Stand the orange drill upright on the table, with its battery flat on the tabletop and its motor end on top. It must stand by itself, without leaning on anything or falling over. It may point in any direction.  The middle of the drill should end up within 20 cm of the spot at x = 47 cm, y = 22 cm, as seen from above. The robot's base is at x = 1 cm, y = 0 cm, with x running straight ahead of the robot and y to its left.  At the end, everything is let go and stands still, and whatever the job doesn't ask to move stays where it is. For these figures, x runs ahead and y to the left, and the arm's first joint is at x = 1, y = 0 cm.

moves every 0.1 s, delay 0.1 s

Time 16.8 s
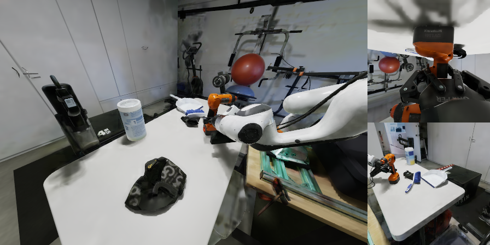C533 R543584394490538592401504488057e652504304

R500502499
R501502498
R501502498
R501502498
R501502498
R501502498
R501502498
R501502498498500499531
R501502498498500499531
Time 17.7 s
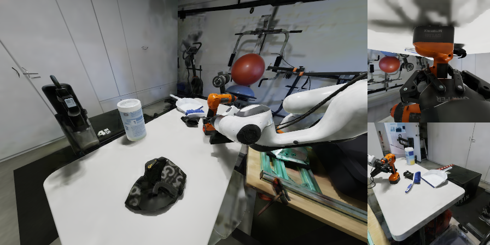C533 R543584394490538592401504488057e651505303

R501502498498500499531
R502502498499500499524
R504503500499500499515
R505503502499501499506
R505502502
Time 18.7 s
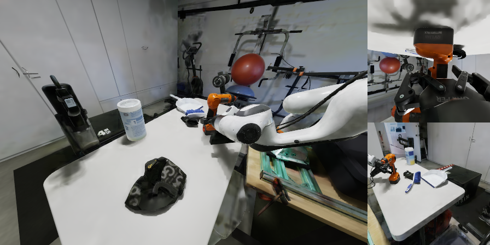C533 R543585394491539592401504488088e651504304

hold
R500496493
R501493486
R502486473
R503479462
R503480464
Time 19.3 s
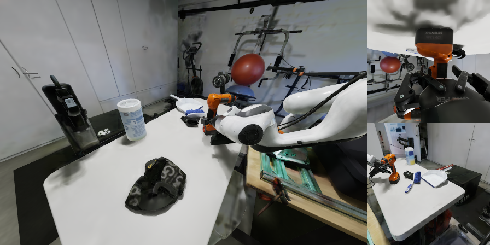C533 R544583391491538592401504488088e653503304

R504476461
R504472461
R504464462
R503458462
R503469473
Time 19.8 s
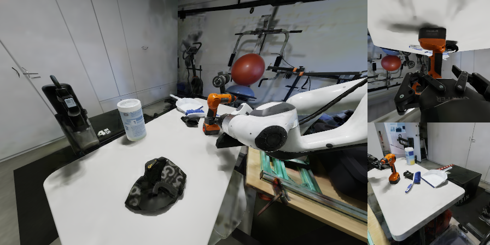C533 R545573378490537592401504488088e661501305

R502482483
R501494492
R501499496
R500499497
R500499497
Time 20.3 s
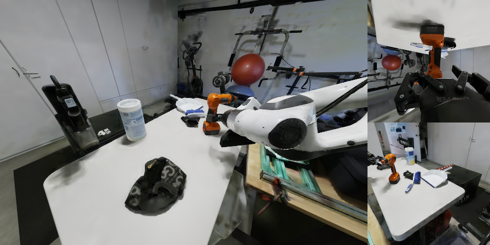C533 R546567373490538592401504488088e665499307

R499498497
R499498498
R499498499
hold
hold
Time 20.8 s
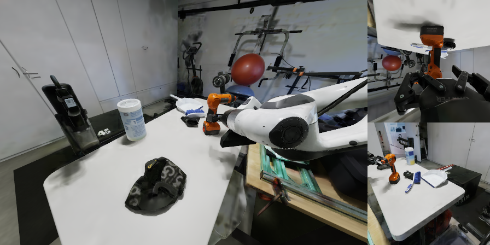C533 R546567372491539591401504488088e665499307

hold
hold
hold
hold
hold
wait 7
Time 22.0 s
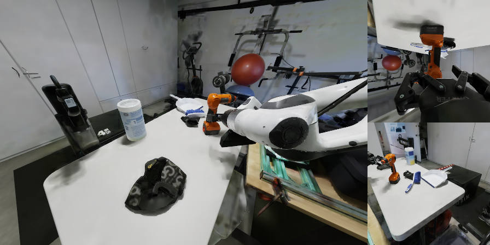C533 R546566372491539592401504488088e665499306

done
